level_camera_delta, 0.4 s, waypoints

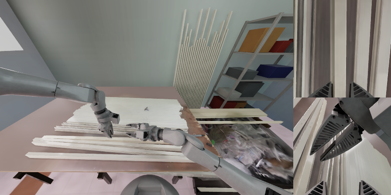R -131 497 365, -84 36 40, 5 -69 73, 43. L -266 562 361, 0 100 0, -2 0 -100, 22. Base. Camera 652, 0 54 84, 100 0 0

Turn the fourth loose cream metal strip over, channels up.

R503496497504500500501 L503501500500500500502 B500500500
